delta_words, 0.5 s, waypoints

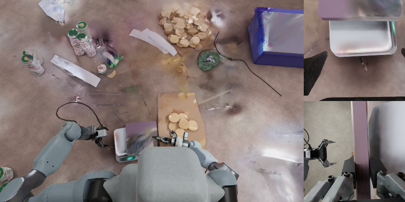R 25 1351 300, -97 0 23, 0 100 1, 19. L -264 1242 273, 50 86 8, 15 0 -99, 101. Camera 1485, 1 92 40, 100 -1 0

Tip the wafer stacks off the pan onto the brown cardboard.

R left 24 down 19 away 7 ccw 3 close 19
